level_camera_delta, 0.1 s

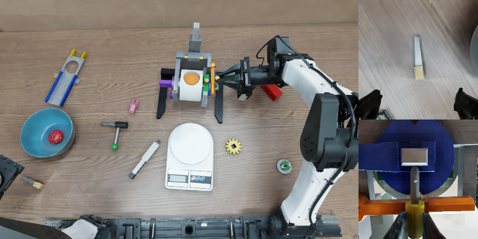R 116 632 369, -96 26 8, -9 -3 -100, 12. L -481 659 69, -23 97 12, 48 0 88, 63. Camera 792, -1 94 35, 100 1 0

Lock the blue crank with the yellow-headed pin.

R500503499500500500488 L500500500500500500501
